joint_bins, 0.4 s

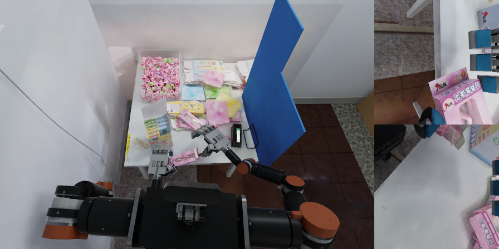R joints 144 -77 -4 69 -73 -30 -30, 454 -56 115, -12 28 -95, -99 -15 9, 97, tips -100 -48 145, -136 -164 143, -106 -178 142, -81 -199 138. L joints -96 -92 -10 76 -93 78 -112, 358 117 68, 11 -22 -97, 86 50 -1, 55, tips -101 57 140, -114 138 143, -77 138 136, -47 148 130. Camera -85 13 1311, 50 2 -86, 6 -100 2

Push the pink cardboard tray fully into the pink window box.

127 127 128 127 128 127 128 181 128 128 128 128 128 128 128 128 128 128 128 128 128 128 128 128 128 128 128 95 128 128 128 128 128 128 128 128 128 128 128 128
